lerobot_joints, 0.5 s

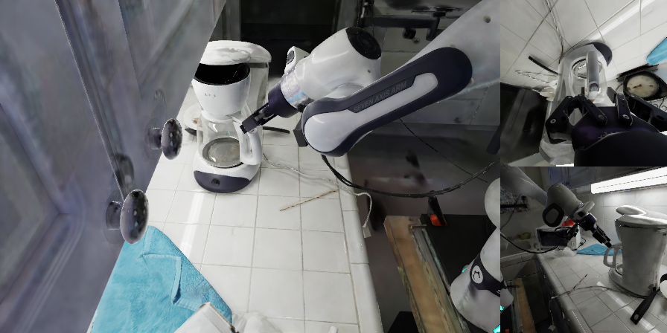R joints -83 -15 60 -144 23 177 -2, 534 -279 200, 54 -41 -74, 62 78 2, 58. Camera 516 431 681, 3 -75 -66, -100 -3 0
{"j1.pos": -82.6, "j2.pos": -15.4, "j3.pos": 59.7, "j4.pos": -144.1, "j5.pos": 23.4, "j6.pos": 177.4, "j7.pos": -1.8, "grip.pos": 66}

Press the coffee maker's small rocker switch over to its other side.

{"j1.pos": -86.6, "j2.pos": -30.0, "j3.pos": 73.0, "j4.pos": -146.1, "j5.pos": 25.6, "j6.pos": 172.1, "j7.pos": 15.5, "grip.pos": 0}
